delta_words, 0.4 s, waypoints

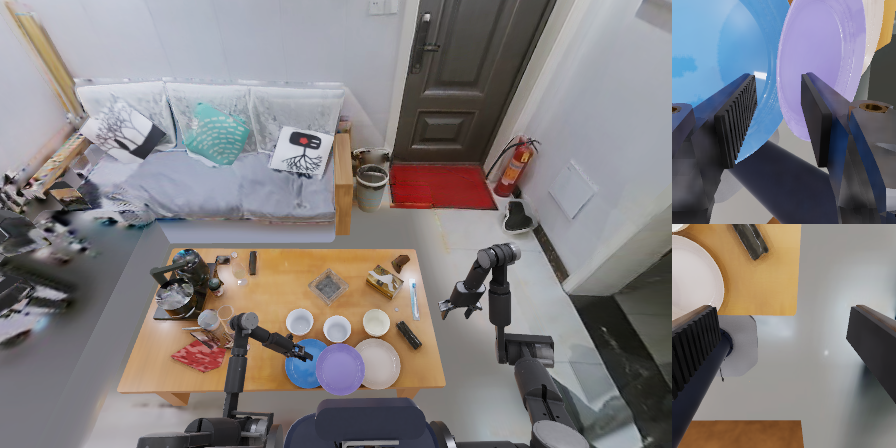R 436 1054 512, 2 100 -4, 100 -2 4, 75. L -94 1317 459, 69 71 -10, 70 -70 -12, 29. Camera 1423, 1 74 67, 100 -2 0

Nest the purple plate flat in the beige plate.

R tipaway 0 L right 36 down 43 near 11 tipaway 0 close 1
